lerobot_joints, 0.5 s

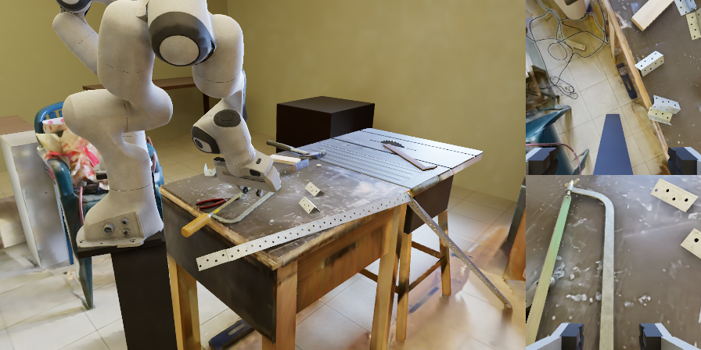R joints -76 43 72 -168 43 207 -56, 344 -257 68, 32 30 -90, 69 -73 0, 39. L joints 0 -37 1 -158 0 119 45, 330 282 309, -3 -1 -100, 1 -100 1, 78. Camera 42 -1251 521, 30 88 -36, 95 -32 0
{"right_j1.pos": -75.7, "right_j2.pos": 42.7, "right_j3.pos": 72.5, "right_j4.pos": -168.3, "right_j5.pos": 43.2, "right_j6.pos": 207.1, "right_j7.pos": -55.7, "right_grip.pos": 49, "left_j1.pos": -0.1, "left_j2.pos": -37.3, "left_j3.pos": 0.8, "left_j4.pos": -158.0, "left_j5.pos": -0.2, "left_j6.pos": 119.3, "left_j7.pos": 45.2, "left_grip.pos": 100}

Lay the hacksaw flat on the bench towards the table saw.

{"right_j1.pos": -75.8, "right_j2.pos": 43.7, "right_j3.pos": 72.2, "right_j4.pos": -168.5, "right_j5.pos": 43.0, "right_j6.pos": 207.8, "right_j7.pos": -56.0, "right_grip.pos": 49, "left_j1.pos": -0.1, "left_j2.pos": -37.3, "left_j3.pos": 0.8, "left_j4.pos": -158.0, "left_j5.pos": -0.2, "left_j6.pos": 119.3, "left_j7.pos": 45.2, "left_grip.pos": 100}
